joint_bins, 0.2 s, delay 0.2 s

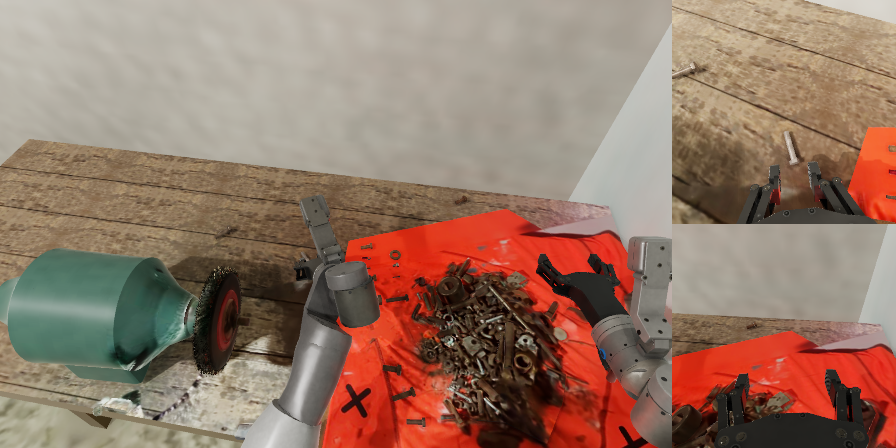R joints 11 10 3 -116 8 52 8, 576 -233 167, 96 13 -25, 14 -99 1, 72. L joints -32 -6 15 -85 -48 48 75, 602 193 46, 67 37 -64, 48 -88 0, 27. Camera 121 71 710, 66 10 -75, 15 -99 0

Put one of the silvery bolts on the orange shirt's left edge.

128 128 128 128 128 128 128 255 127 131 129 137 130 122 120 99
